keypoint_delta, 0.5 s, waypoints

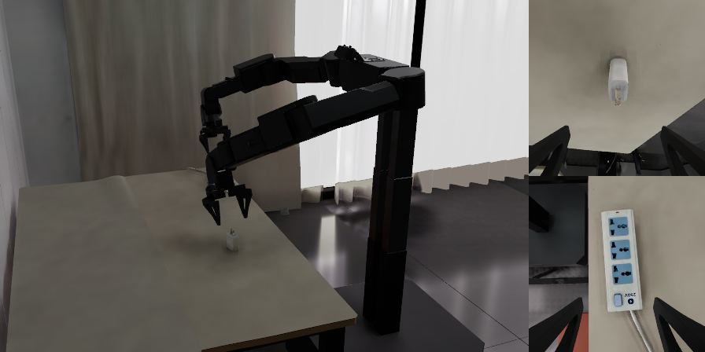R -183 687 2170, 17 87 -47, -95 1 -32, 69. L -96 702 1567, 21 93 -31, 82 1 57, 89. Camera 803, 0 34 94, 100 0 0

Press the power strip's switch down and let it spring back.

R499500500504499501495499498 L500500500504500503497500498
